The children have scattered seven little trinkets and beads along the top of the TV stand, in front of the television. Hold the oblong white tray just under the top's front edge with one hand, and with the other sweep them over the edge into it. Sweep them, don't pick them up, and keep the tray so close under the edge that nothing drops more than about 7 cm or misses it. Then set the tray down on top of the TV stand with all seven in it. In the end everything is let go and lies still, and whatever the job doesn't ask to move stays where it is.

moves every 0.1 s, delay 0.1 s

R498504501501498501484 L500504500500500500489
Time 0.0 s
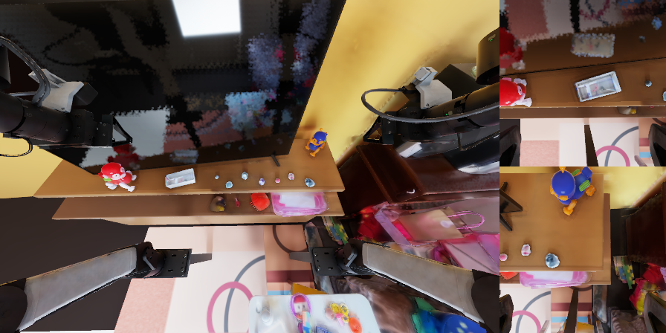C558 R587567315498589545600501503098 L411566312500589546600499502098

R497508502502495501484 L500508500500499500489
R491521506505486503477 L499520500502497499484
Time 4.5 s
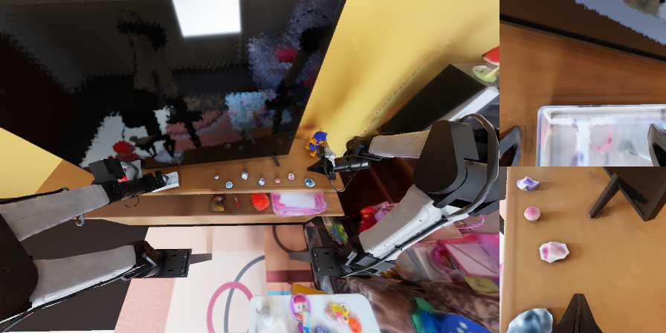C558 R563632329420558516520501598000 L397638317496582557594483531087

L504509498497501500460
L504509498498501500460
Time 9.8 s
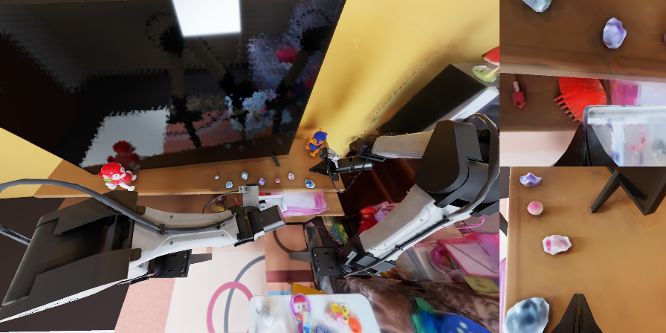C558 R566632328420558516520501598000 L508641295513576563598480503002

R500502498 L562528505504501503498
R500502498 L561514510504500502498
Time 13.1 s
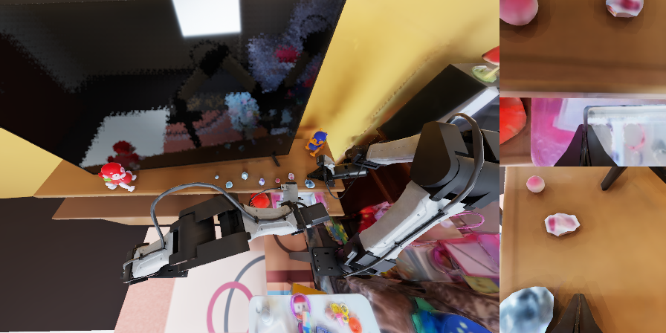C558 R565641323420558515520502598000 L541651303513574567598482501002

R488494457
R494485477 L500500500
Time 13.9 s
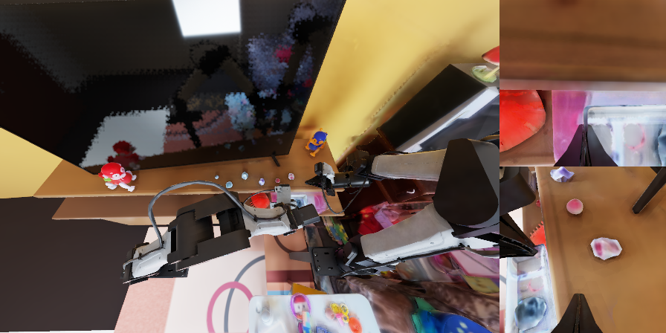C558 R559635316422559520521494598000 L534656303510575565599486501002

R481491537500508502500 L482478500501500496498
R481492539500508502500 L483482499501500496498
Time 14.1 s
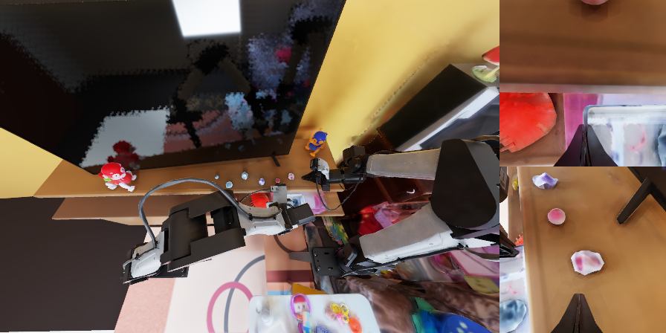C558 R556634322423559524523490597000 L531655303510575566599485501002

R481495541499509501500 L485485499501501497498
R485506533497507501500 L490487499
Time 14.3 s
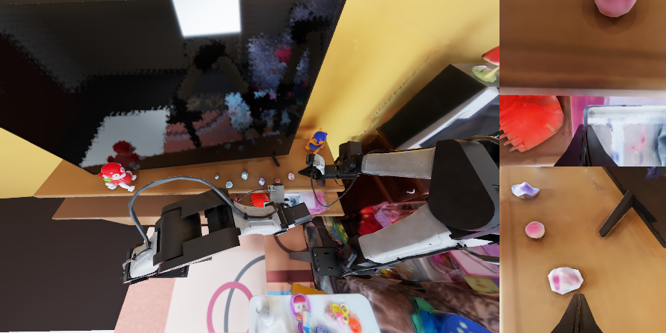C558 R552633328424558529526486596000 L528655303511575566599485502002

R490518523495506501500 L494486499
R495524513495505501500 L498485499501500497498
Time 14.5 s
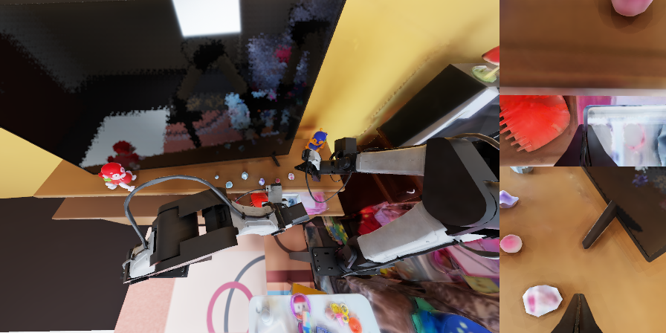C558 R550634332425557532529485595000 L527655303510575566599485501002

R497523508495503500500 L499485499501500496498
R495518497495502501500 L499485499501500496498
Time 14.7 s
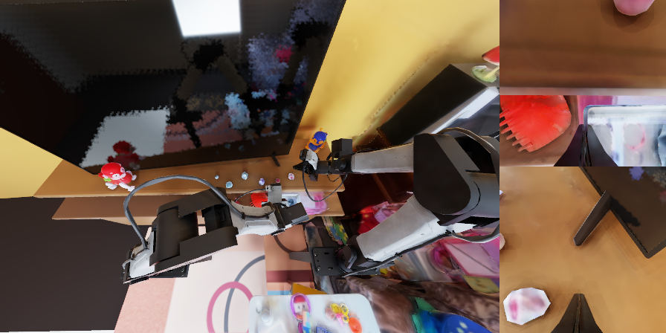C558 R550637335425557534531485594000 L526655303510575566599486501002

R493514490496501501500 L499485499501500496498
R483510469496500501500 L500487499501500497498
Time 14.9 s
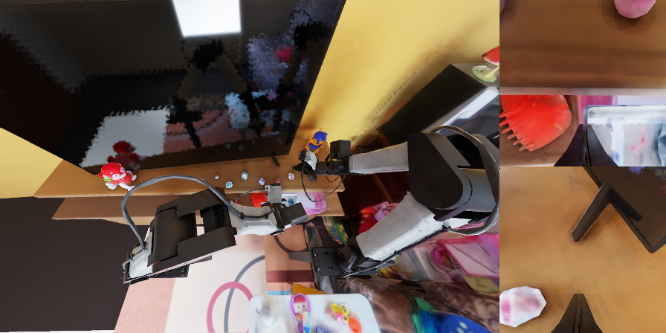C558 R550639335426557534532486594000 L526654303511574566599485501002

R475507451496500500500 L500492499
R470499441497500500500 L499498499
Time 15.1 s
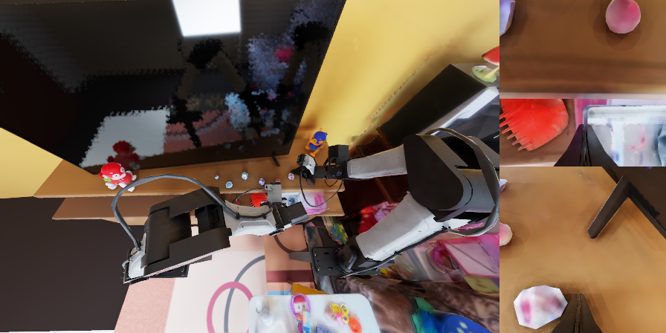C558 R547641329425557533531486594000 L527651303513574566598482501002

R471498440496502500500 L499501499
R481496459496503500500
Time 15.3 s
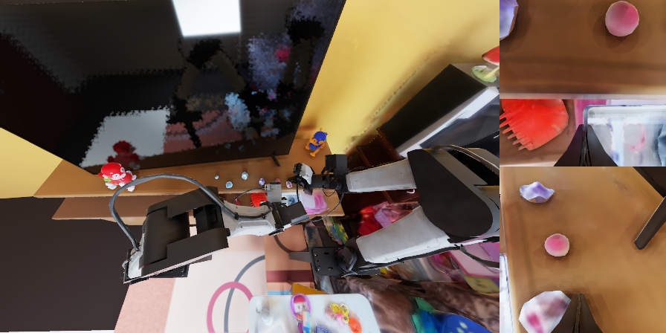C558 R541640318425557532529485595000 L526651303513574566598482501002

R489493476495504500500
R495483495497504500500 L498501499
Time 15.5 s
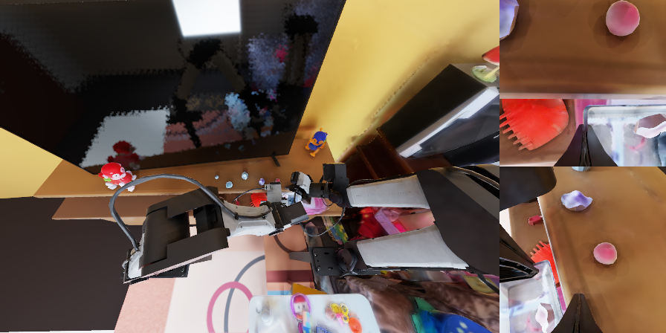C558 R538640310425558531529487595000 L526651303513574566598482501002

R496474502 L496501499
R490476524500498500500 L484500499
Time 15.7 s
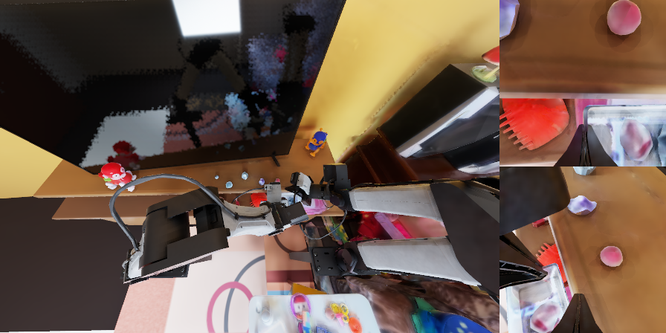C558 R538638308425559531531490595000 L526651303513574566598483501002

R483477549503493501500 L473498500
R479488562504491501500 L465497501
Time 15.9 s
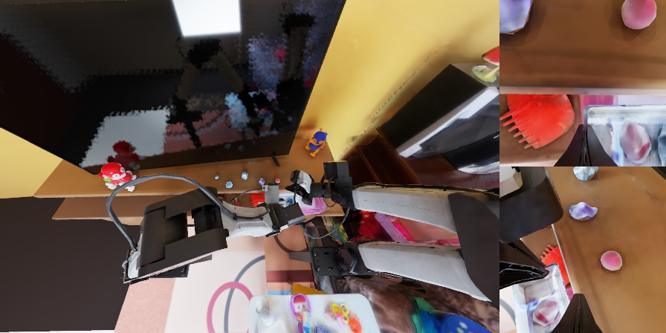C558 R537634311425560529531491595000 L523652302513574566598482501002

R478501556503489501500 L462498502
R483514533502490501500 L473500501
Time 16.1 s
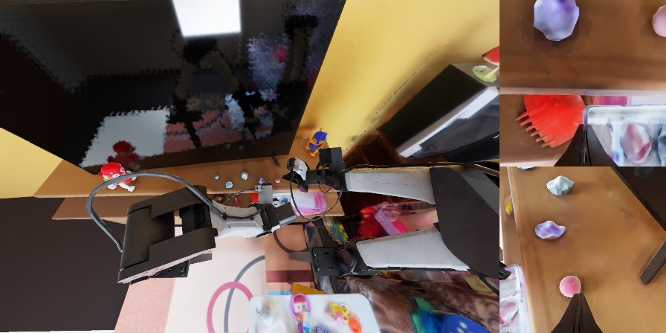C558 R534633322425560528528490596000 L517651302513573567598481501002

R488521517502493501500 L484501501
R492517506502495502500 L495501501
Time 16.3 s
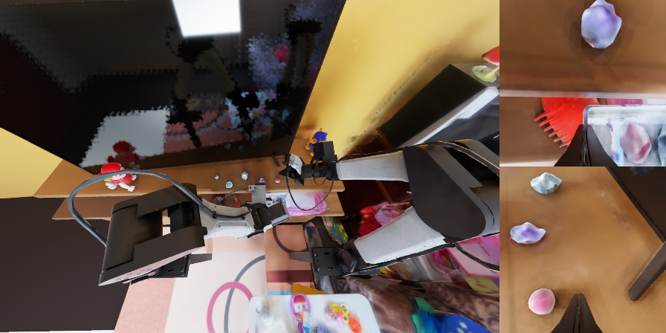C558 R533637327424560525524491597000 L512651303512573567598482502002

R493512504502496502500
R493506501501497502500
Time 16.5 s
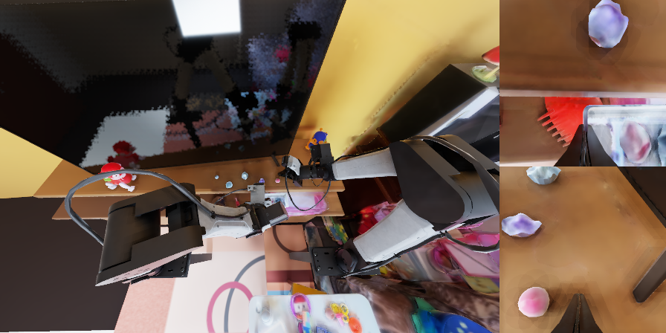C558 R532640328424560525523490597000 L511651302513574567598482501002

R493504498500497501500
R487503478499497501500
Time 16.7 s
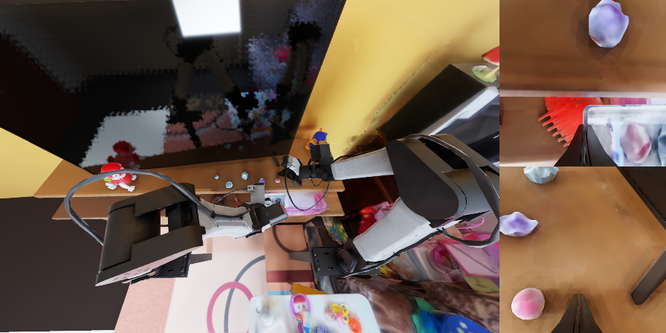C558 R532640328423559525523489597000 L511651303513574566598482501002

R482503458499497501500
R479500444
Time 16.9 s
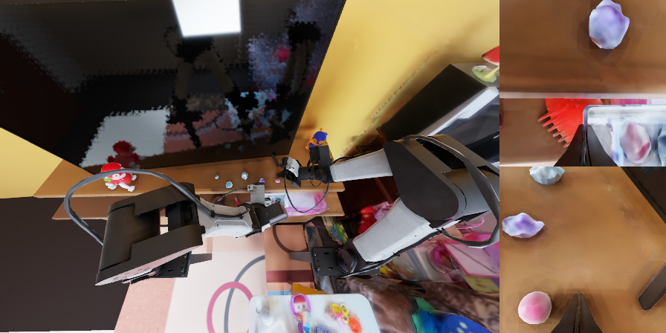C558 R530641325423558525521487597000 L511651303513574566598482501002

R481498444497500500500
R488489466497502500500
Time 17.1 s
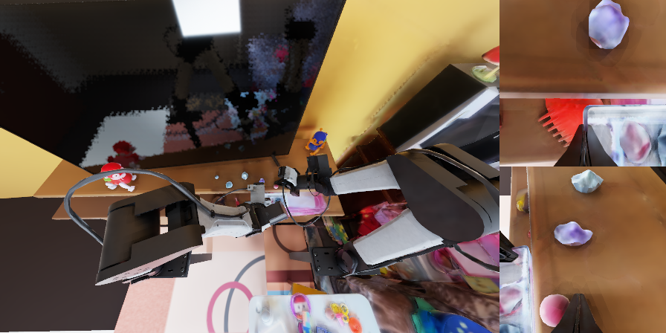C558 R527641314421558522518487598000 L511651303513574566598482501002

R495480486497504500500 L499500500
R492474516499504500500 L481500500
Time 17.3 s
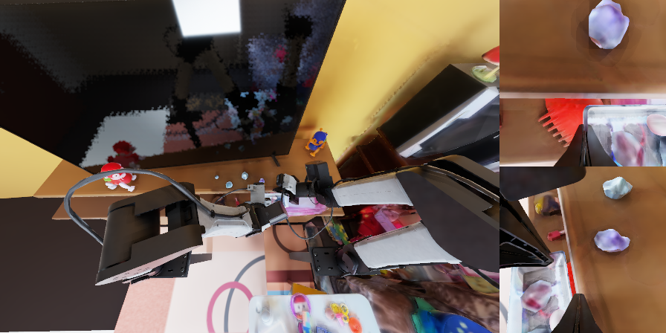C558 R525639308422558521518488598000 L511651303513574566598482501002

R486473534 L464500499
R481478546 L459501499
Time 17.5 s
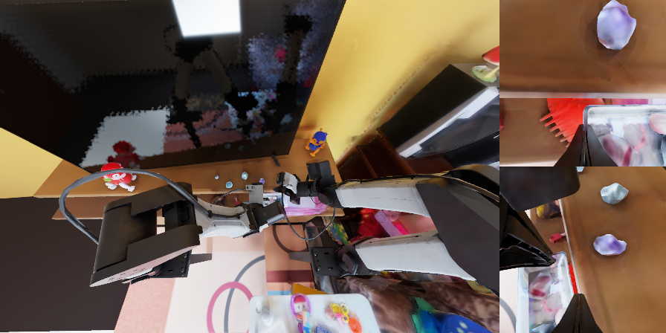C558 R525636309422559521519491598000 L508651303514573566598481501002

R481485547 L466501499
R488498527 L481502498
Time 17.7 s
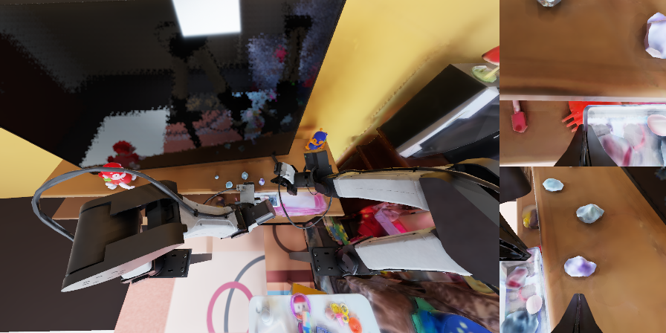C558 R522631317422558523520488597000 L500650303513573567598481502002

R492501514 L492502498
R494499507 L499502499
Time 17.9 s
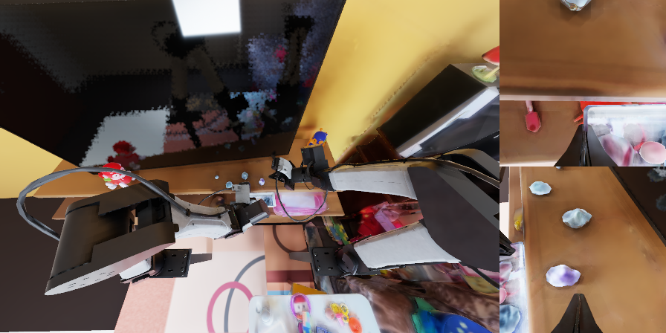C558 R521632320422558523520488597000 L497650303513573567598482502002

R494498507 L500502499
R495498507 L500502499
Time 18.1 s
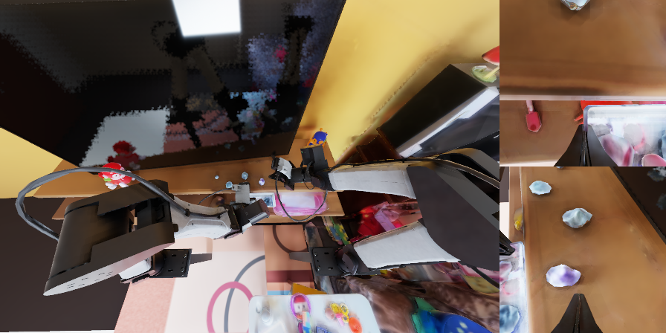C558 R521632320422558523520488597000 L497650303513574567598482501002

R495498507 L500502500
R496499506
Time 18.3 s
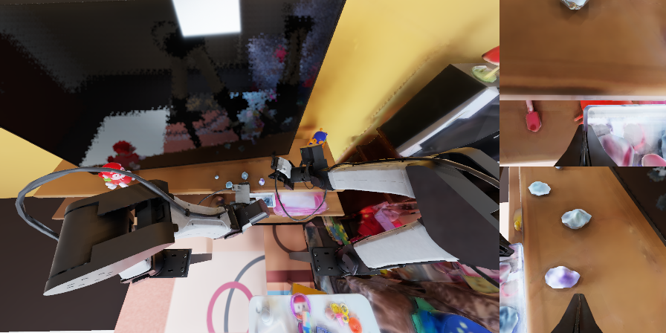C558 R520632321422558523520489597000 L497650303513574566598482501002

R498500503
hold
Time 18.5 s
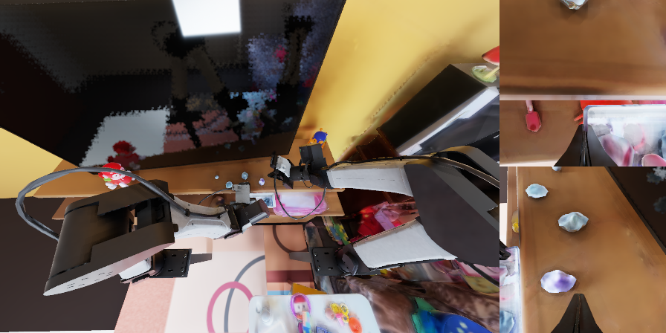C558 R519631322422558523520489597000 L497651303513574566598482501002

hold
hold
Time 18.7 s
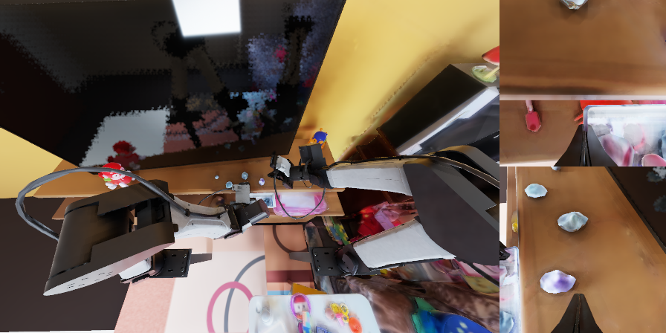C558 R519632322422558523521489597000 L497651303513574566598482501002

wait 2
R490504510 L497502499
R481508521 L493502499
R482518521 L482502499
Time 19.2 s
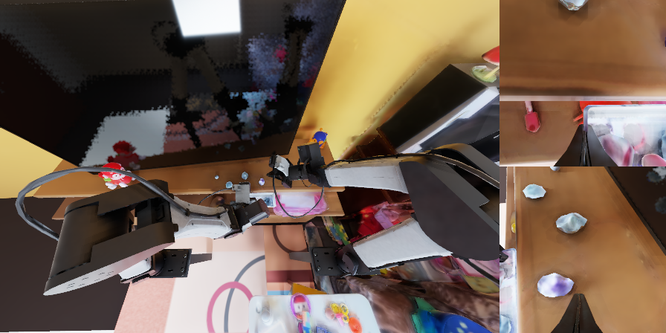C558 R517632323422559522520489597000 L497651303513574566598481501002

R489524515 L472501498
R497523506 L472497499
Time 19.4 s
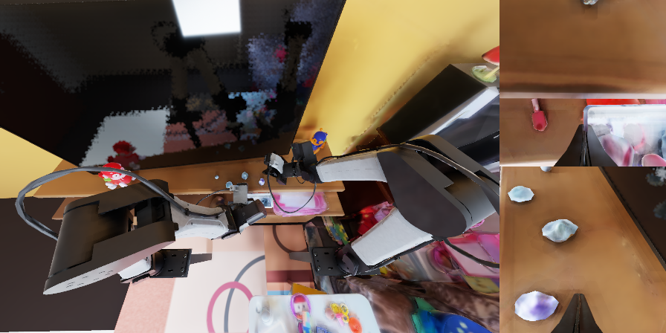C558 R514635327422558523520488597000 L493652302512574566598482501002

R500517502 L476495499
R500507501 L487496499
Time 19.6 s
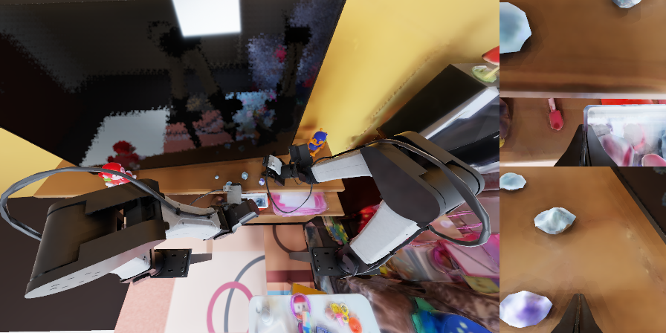C558 R514640328422559522520490597000 L488652302512574566598482502002

R500502501 L493498498
L500498499
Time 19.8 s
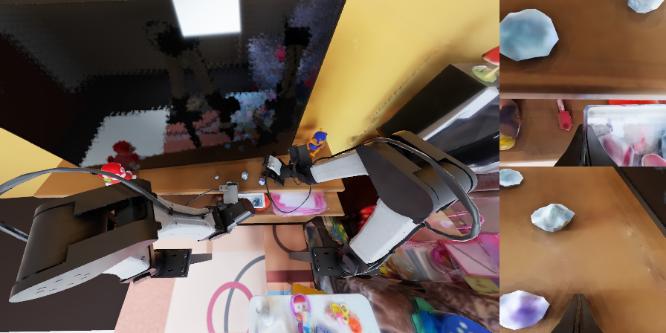C558 R514641328422559523520489597000 L486652302512574566598483502002

L501497500
R500501498 L501497500
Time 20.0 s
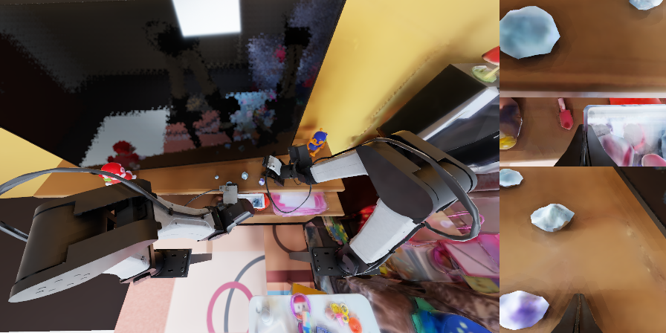C558 R514641328422559523520489597000 L485652302512574566599483501002

R499501497 L501496500
R493501476 L500497500
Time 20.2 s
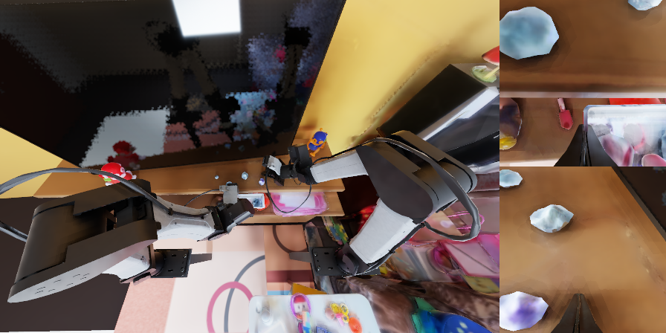C558 R513641328422558523520489597000 L486652302512574566598483501002

R488502455
R488501440
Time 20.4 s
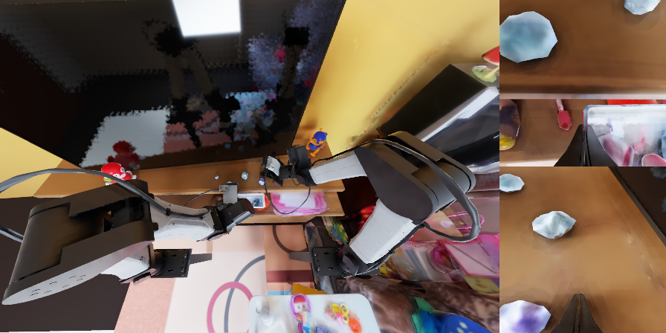C558 R511640326422557524520487597000 L486651302513574566598482501002

R490497442497502498500
R497485465498504498500
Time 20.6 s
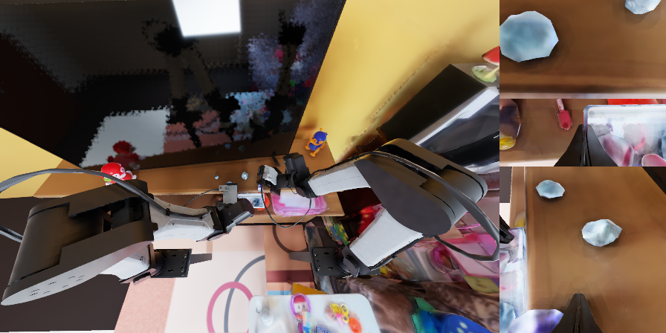C558 R507641315421558521517488598000 L486651302513574566598482501002

R503472485499505499500
R502465507501506501500 L488500500
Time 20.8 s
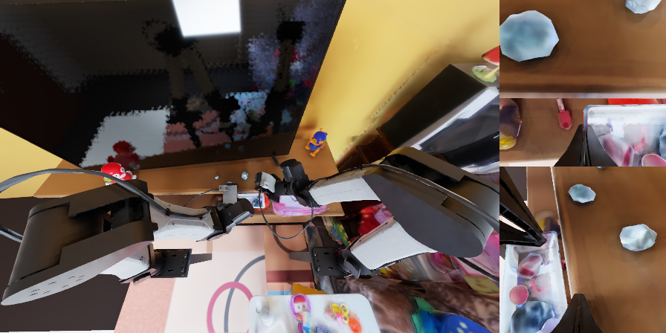C558 R506639309422560520517490598000 L486651302513574566598482501002

R497465518502505501500 L477500500
R486474541503507502500 L462500500
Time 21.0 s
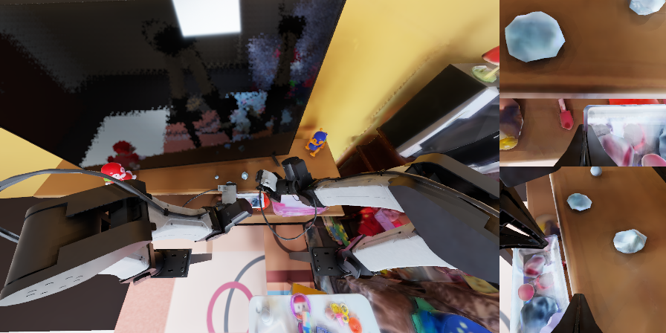C558 R507635309423561520519491598000 L483651302513574566598481501002

R478479560505509502500 L456501499
R476490565503510501500 L464501498
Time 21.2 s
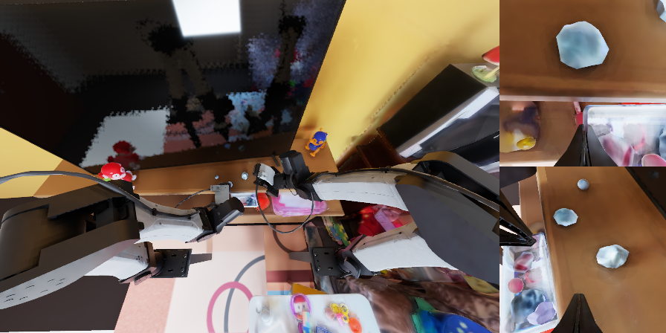C558 R503630316423559524521489597000 L476650302513573567598480502002

R480502561499510499500 L475502498
R490517542499508499500 L490501499
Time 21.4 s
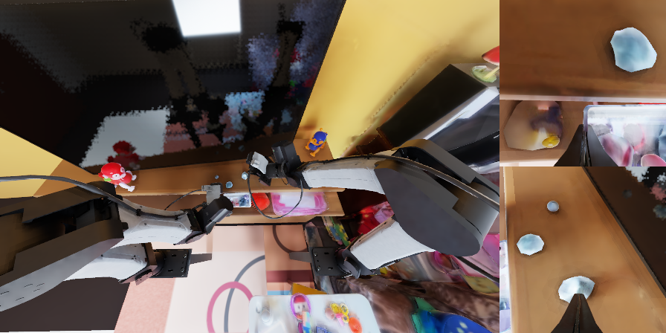C558 R497629326424558527525488596000 L470650302512573567598481503002

R497527528500506500500 L497502499
R504532513499505499500
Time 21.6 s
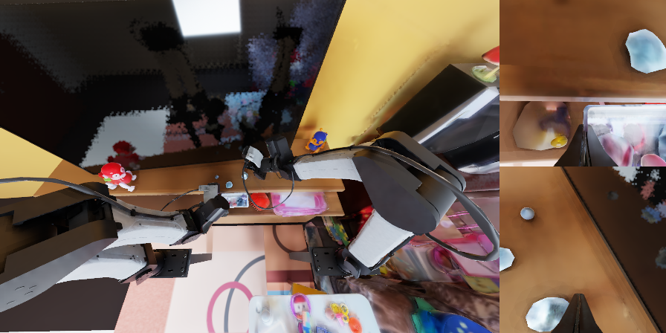C558 R494632333424558530528488595000 L468650302512574567598481502002

R506529508499504499500
R503516500
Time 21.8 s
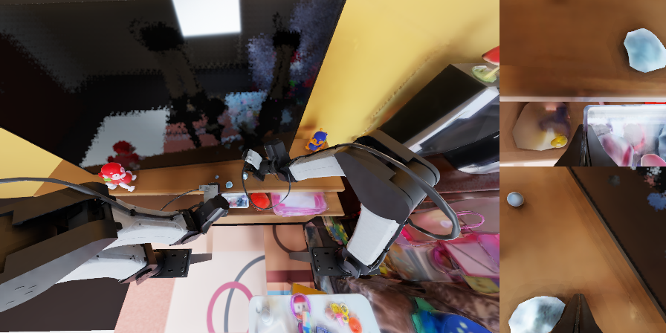C558 R494638334425559530529489595000 L468650302513574566598482501002

R501510491
R493508469
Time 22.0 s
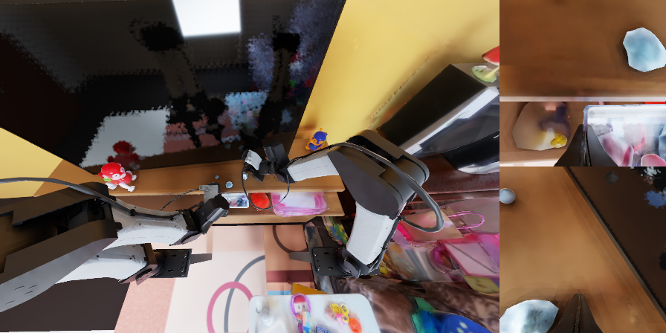C558 R493639335425558532531487594000 L468650302513574566598482501002

R486510447498501498500
R479505435498501498500
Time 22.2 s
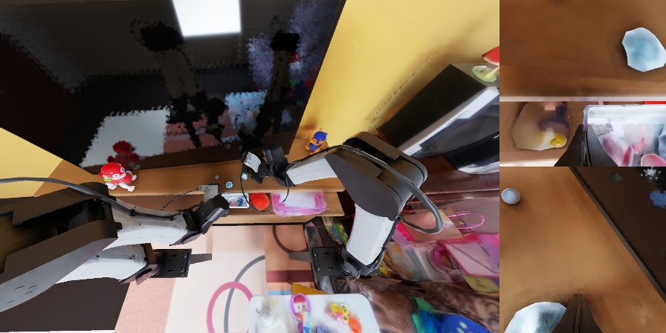C558 R491640331425557533531487594000 L468650302513574566598481501002

R481500435498503498500
R490498452498505498500
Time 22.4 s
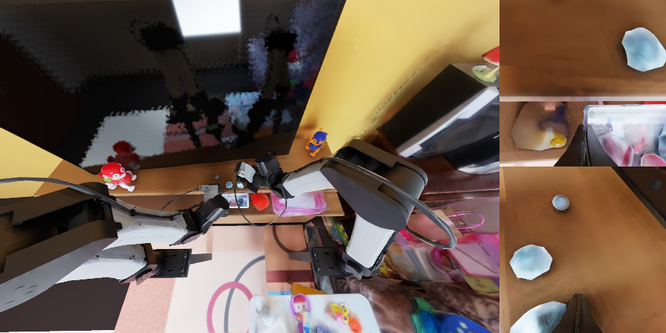C558 R485641319424558530528487595000 L468650302513574566598481501002

R497496469498506499500
R505486488499506499500 L498501499
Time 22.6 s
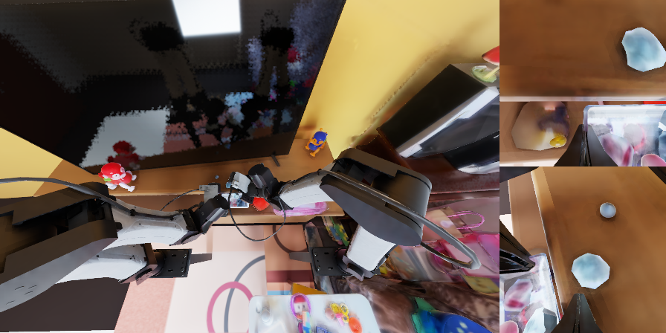C558 R481641310424559528527488596000 L468650302513574566598481501002

R508475498500505500500 L497501499
R501470521502500501500 L485501499498500500498
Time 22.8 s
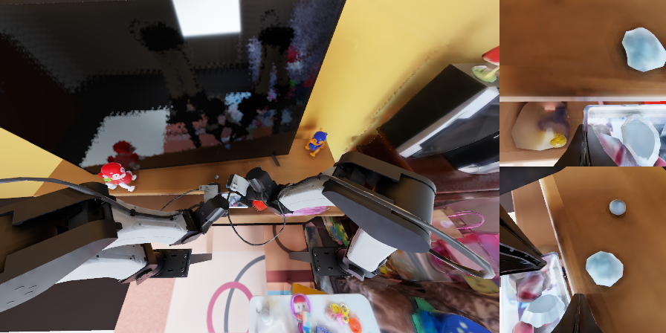C558 R482640308426561529529490595000 L468651302513574566598481501002

R492470542503494502500 L474500499
R487475551504491503500 L465498499497501500498
